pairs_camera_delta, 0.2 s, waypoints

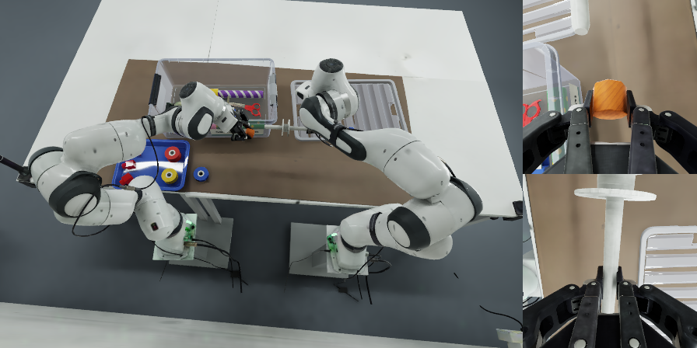R 196 -182 1082, -2 40 92, 1 -92 40, 17. L -52 -172 1110, 53 28 80, -15 96 -23, 37. Camera 1171, 1 -39 -92

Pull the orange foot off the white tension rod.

R: position x=+0 y=+0 z=+0 grip=-16 | L: position x=-7 y=+17 z=+33 rotation rx=+9.4 ry=-12.2 rz=+10.7 grip=-36
